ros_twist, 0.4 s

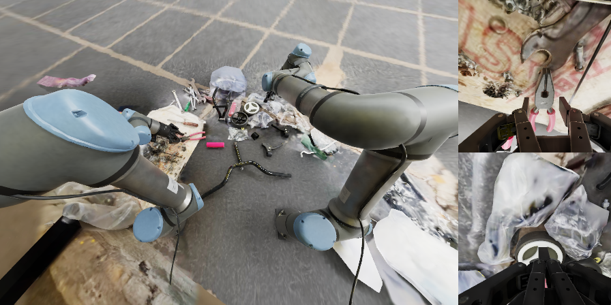R 715 -212 107, 4 29 -96, -99 12 0, 1. L 477 325 24, 13 -51 -85, 97 25 0, 44. Camera 67 -8 747, 40 3 -92, 3 -100 -2

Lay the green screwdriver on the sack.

right_twist: {linear: {x: 0.000, y: 0.000, z: 0.000}, angular: {x: 0.00, y: 0.00, z: 0.00}}
right_gripper: {position: 0.000}
left_twist: {linear: {x: 0.087, y: 0.023, z: 0.071}, angular: {x: 0.18, y: -0.16, z: -0.69}}
left_gripper: {position: 0.044}
